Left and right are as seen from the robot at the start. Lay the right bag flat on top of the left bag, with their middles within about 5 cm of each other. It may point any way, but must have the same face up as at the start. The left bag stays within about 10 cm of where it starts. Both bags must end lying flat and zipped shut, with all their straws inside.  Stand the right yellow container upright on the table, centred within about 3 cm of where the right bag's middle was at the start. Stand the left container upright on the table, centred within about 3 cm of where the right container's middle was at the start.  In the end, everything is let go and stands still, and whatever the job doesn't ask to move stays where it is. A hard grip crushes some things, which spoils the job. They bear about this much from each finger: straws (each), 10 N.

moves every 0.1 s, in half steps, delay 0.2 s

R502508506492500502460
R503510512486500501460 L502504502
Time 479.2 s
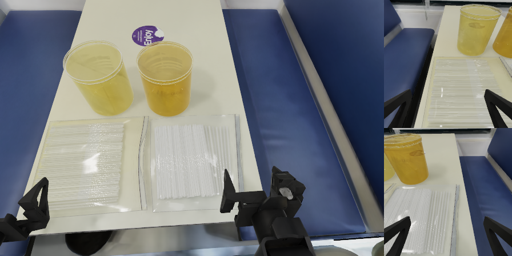C561 R534605287493537593600501507099e553615172 L420606280493537593600498508099e418615162

R506518526478502505460 L502504502
R510522537472504506463
R514524541468504506479
R514528539468502506494
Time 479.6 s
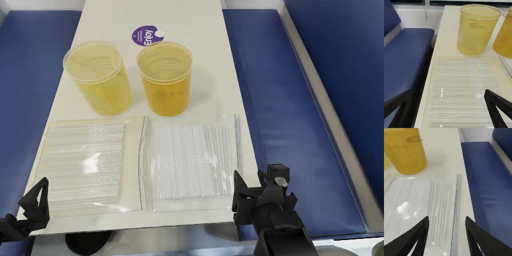C561 R535611288492553584600505506035e553615177 L420606280493537593600498508099e418615162

R514528541468502506500
R518532541466504506500
R518530541466504504500
R518532539466504504500
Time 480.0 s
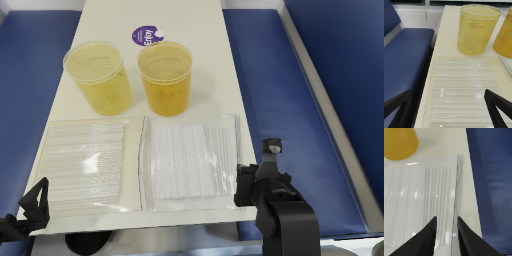C561 R536619294490573567599511503027e553614190 L420606280493537593600498508099e418615162

R516530537470504506500
R516524533474502504500
R514518529478502503500
R513508521490502501500
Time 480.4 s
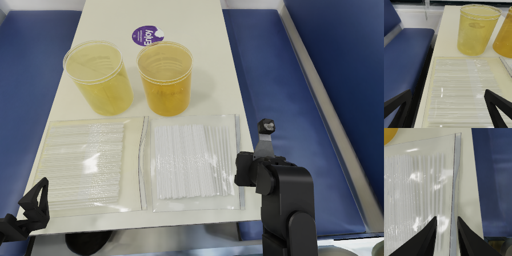C561 R537625299487587548599515499028e553611201 L420606280493537593600498508099e418615162

R511506519492502502500e523484525
R511508513490502501500e527482526
R513504519490500497500
R499502520490498501500
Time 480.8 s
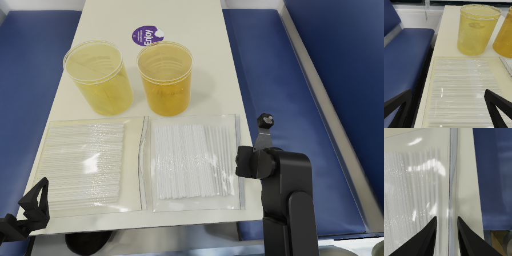C561 R540629301487591540599516495028e554608207 L420606280493537593600498508099e418615162

R497504518490498501500
R501506518490500501500
R501500514494500500500e521482523
R501496510e521486515
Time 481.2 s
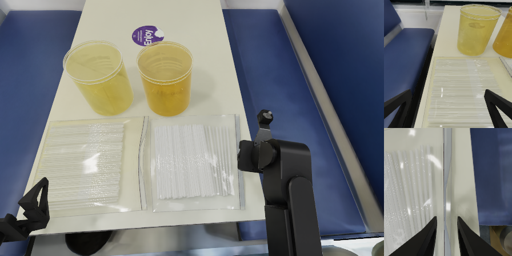C561 R540631303485593532598518494028e557606211 L420606280493537593600498508099e418615162

R506492508
R502492508
R500492508
R500492508
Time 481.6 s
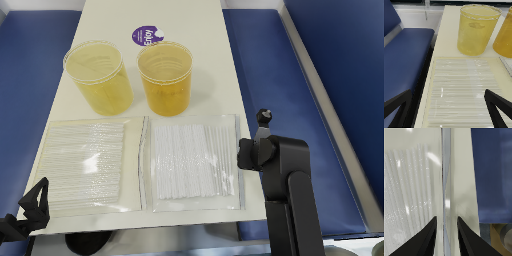C561 R540631303485594531598518493028e558605212 L420606280493537593600498508099e418615162

R502492508
R502496504
hold
hold
hold
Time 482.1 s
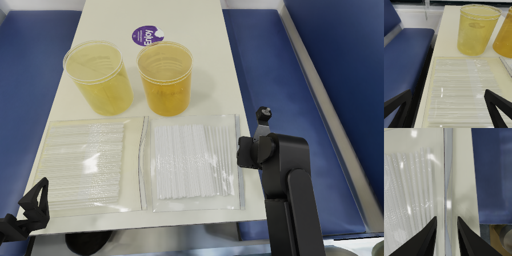C561 R540630304485594531598517494028e558604213 L420606280493537593600498508099e418615162

R498504504
R492506506
R488508507
R488504505e510492509
R490508501e514494505
R496512500
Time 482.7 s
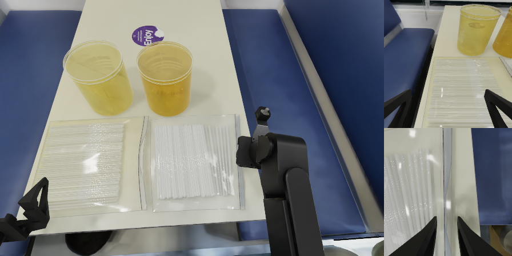C561 R539632305486594532598517493028e559604214 L420606280493537593600498508099e418615162

R504516500
R498518498
R496518496
R494520496e514496499
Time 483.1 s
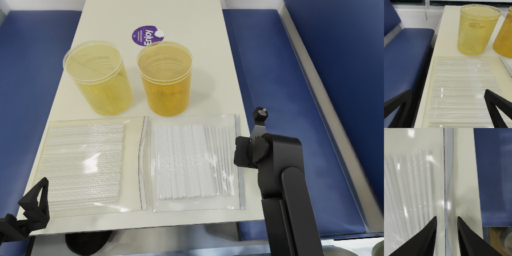C561 R539634306487594532598516493028e561603214 L420606280493537593600498508099e418615162

R494522494e518494499
R502520492
R500500500500500500500
hold
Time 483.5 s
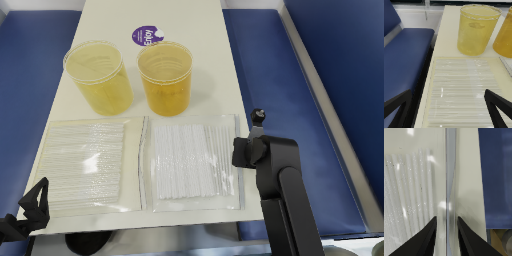C561 R538635306486593533598517494028e562602215 L420606280493537593600498508099e418615162

R500500498
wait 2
R500500498500500500472
R500500498500500500472
R500500498500500500486
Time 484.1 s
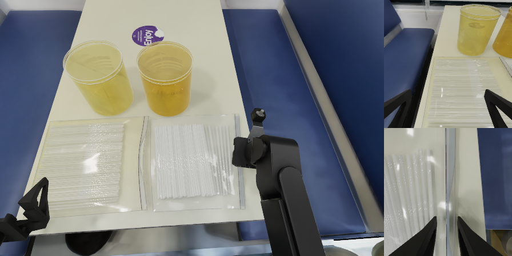C561 R538635306486593533598517494015e562602215 L420606280493537593600498508099e418615162

hold
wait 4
R498490498500500506498
R500480496499498512498
R502460494501500522498
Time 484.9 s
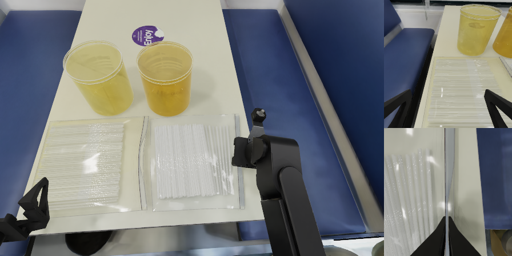C561 R538635306485593532598518494004e563602215 L420606280493537593600498508099e418615162

R510442495504502528498
R512434495506502528498e539490490
R513438491504502528499e547486491
R516464493503500510499
